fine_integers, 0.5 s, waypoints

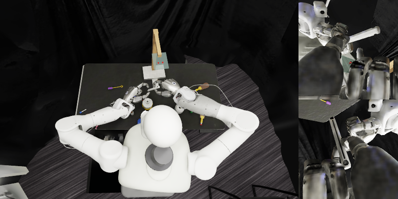R 434 38 318, 4 73 -68, -93 -21 -29, 12, tips -37 -91 196, -35 -109 196, -17 -80 100, 3 -81 93, 21 -87 83. L 426 79 299, 31 -92 -24, 93 25 26, 30, tips -35 83 198, -34 121 198, -13 80 100, 8 81 93, 26 87 83. Camera 1 43 1275, 35 2 -94, 9 -100 1
43425,3830,31791,-19485,13716,5506,1175,-3724,-9101,19557,-3538,-10850,19640,-1712,-7988,9972,301,-8131,9340,2139,-8680,8276,42588,7911,29887,12794,13568,-6842,2974,-3500,8346,19758,-3385,12137,19829,-1252,7981,10032,755,8119,9339,2556,8705,8251

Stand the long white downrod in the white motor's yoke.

43420,3828,31779,-19477,13734,5485,0,-3740,-9072,19573,-3538,-10852,19640,-1712,-7988,9972,301,-8131,9340,2139,-8680,8276,39182,15219,33015,12863,13606,-6881,3219,-3462,8422,19730,-3360,12062,19806,-1252,7981,10032,754,8120,9338,2556,8705,8251
